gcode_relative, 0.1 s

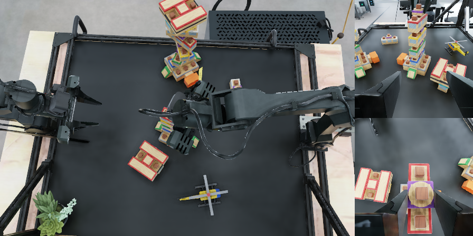R -7 -3 229, 22 53 -82, 92 -39 1, 31. L -1 234 201, -1 -94 -33, -100 1 1, 56. Camera -223 -13 959, 28 2 -96, 5 -100 0

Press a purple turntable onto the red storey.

T1 G91 G1 X-0.5 Y-0.1 Z-1.4 A0.0 B0.0 C0.0 S0.5
T2 G91 G1 X0.0 Y0.0 Z0.0 A0.0 B0.0 C0.0 S57.1
